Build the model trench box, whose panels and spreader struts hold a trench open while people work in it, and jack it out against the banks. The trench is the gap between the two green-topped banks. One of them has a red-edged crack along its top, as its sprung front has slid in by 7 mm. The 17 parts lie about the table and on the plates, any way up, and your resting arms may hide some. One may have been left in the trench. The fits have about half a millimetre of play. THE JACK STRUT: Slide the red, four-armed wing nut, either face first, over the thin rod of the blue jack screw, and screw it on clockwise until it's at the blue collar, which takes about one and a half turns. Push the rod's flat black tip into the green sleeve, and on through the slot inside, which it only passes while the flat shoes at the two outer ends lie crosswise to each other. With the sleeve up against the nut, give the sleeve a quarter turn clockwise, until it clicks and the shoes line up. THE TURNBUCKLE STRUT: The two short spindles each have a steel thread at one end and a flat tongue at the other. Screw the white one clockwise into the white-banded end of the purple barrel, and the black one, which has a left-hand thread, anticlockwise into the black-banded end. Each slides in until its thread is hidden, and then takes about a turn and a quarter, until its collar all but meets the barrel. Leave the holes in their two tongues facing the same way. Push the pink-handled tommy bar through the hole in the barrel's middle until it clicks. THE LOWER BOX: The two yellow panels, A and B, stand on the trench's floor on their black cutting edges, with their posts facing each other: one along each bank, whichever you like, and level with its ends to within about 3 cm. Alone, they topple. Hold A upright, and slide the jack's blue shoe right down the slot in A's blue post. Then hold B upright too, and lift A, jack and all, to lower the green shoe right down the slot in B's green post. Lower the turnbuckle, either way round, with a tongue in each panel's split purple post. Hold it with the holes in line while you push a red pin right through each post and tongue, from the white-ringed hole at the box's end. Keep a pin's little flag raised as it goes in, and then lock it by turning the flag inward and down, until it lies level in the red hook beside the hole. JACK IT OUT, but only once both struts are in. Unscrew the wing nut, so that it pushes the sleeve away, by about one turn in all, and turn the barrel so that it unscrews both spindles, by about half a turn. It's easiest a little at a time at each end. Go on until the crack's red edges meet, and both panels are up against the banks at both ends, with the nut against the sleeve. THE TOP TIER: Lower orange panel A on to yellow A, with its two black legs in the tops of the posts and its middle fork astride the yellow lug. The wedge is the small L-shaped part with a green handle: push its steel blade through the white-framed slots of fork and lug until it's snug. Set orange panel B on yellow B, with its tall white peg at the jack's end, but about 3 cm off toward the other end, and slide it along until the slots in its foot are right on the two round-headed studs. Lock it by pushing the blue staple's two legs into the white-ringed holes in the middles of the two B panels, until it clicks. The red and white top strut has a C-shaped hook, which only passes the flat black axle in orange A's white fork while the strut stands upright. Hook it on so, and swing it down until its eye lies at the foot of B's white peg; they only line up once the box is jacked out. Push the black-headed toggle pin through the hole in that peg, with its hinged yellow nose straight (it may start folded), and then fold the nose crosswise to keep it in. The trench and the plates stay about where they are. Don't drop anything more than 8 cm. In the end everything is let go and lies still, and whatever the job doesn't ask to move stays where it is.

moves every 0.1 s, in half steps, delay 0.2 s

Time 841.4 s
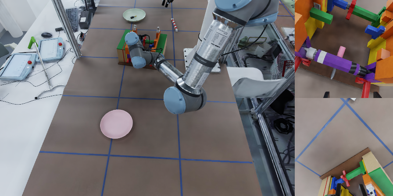C555 R534686603471592474559495419034 L494729501518588543596475510076

R513506529479552483500
R516508537483538487500
R518510541485530489500
R518512543488528491500
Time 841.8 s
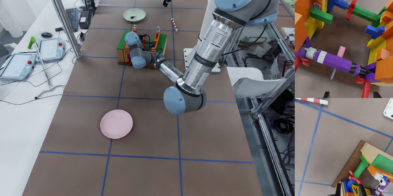C555 R534687605471592473528481406034 L494729501518588543596475510076

R518514545488526491500
R516512539490522492500
R516514539490522490500
R518514539488522491500
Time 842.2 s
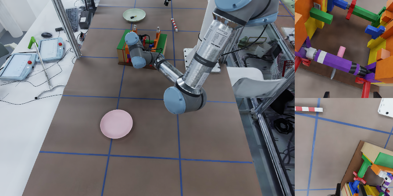C555 R536687609471591471515474405034 L494729501518588543596475510076

R518516541488522491500
R518516543488524491500
R516516539490520490500
R516516537490520490500
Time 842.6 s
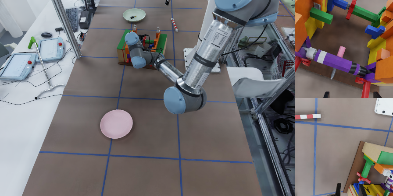C555 R539689614472591468504468405034 L494729501518588543596475510076

R518518537489520488500
R518520541487522489500
R518520543487524489500
R516518537490520490500
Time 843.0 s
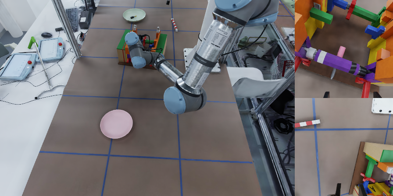C555 R541691619473590466494464407034 L494729501518588543596475510076

R516518537490520490500
R516520537489520488500
R518522539487522489500
R518524541487522487500
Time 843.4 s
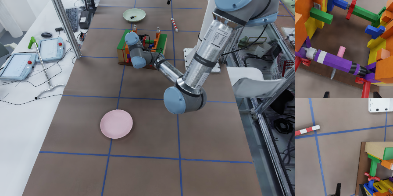C555 R543693623473590464484459410034 L494729501518588543596475510076

R516520537489520488500
R516522537489520488500
R516524537489520486500
R516526537489520486500
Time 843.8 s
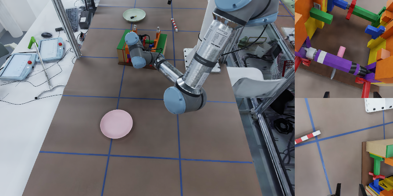C555 R545695627475589462475456414034 L494729501518588543596475510076

R516526539487522487500
R514524533489518488500
R514524533489518486500
R516526535489518486500
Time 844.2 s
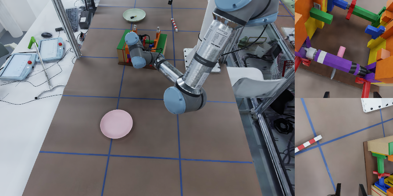C555 R547698632476588460465453419034 L494729501518588543596475510076

R516528535489520484500
R518530537487522485500
R514526533489518486500
R514526533489518486500
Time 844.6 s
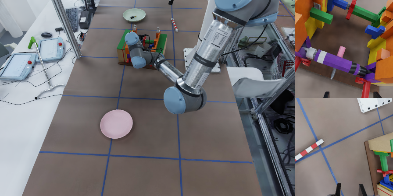C555 R549700635478588457456452424034 L494729501518588543596475510076

R514528533489518484500
R516530533489520484500
R516532535489520482500
R513528527489518484500
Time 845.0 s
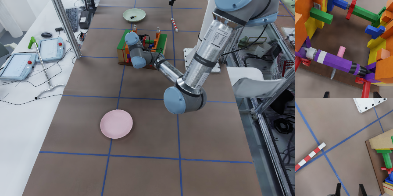C555 R551704639480587455448451430034 L494729501518588543596475510076

R513530527489516484500
R513530525489516484500
R513532527489518482500
R513534529489520482500
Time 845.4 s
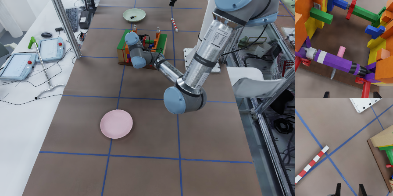C555 R553707643482586452439452437034 L494729501518588543596475510076

R511530524489516484500
R511532524489516484500
R511532524489516482500
R511536526489516480500
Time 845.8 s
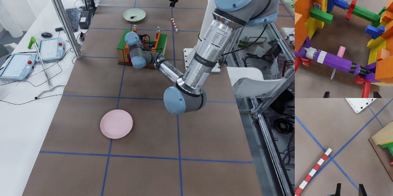C555 R554710646484585450432454443034 L494729501518588543596475510076

R513538525489518480500
R511532522491514482500
R511532520491514482500
R511534520491514482500
